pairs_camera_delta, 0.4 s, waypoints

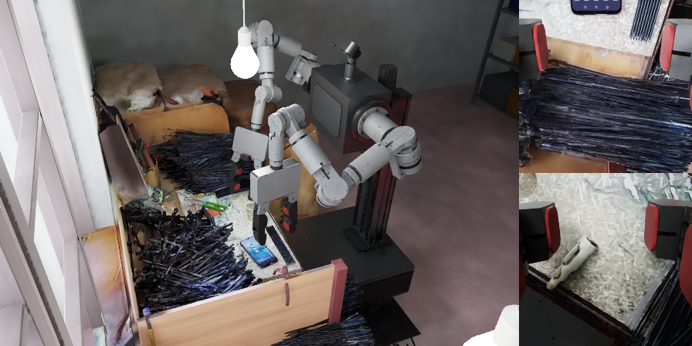R -72 88 2040, -19 94 27, -80 -31 52, 86. L 57 220 1664, 1 84 54, 88 -27 40, 106. Camera 1288, 0 -83 -56

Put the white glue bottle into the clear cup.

R: position x=-2 y=-4 z=+9 rotation rx=+5.1 ry=+22.2 rz=+5.9 grip=-9 | L: position x=+0 y=+0 z=+0
